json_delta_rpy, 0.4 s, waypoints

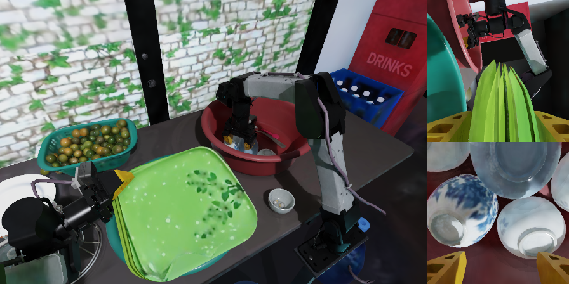R 408 -259 88, 1 -3 -100, -85 -53 1, 56. L 283 128 238, 21 -98 5, -17 2 99, 47. Camera -87 117 651, 65 -36 -67, -48 -88 0

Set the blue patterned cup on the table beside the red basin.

{"right": {"position": {"x": 31.1, "y": 6.6, "z": 11.4}, "rotation": {"roll": -2.3, "pitch": -1.6, "yaw": -3.5}}, "left": {"position": {"x": 0.0, "y": 0.1, "z": -0.3}, "grip": 0.02}}
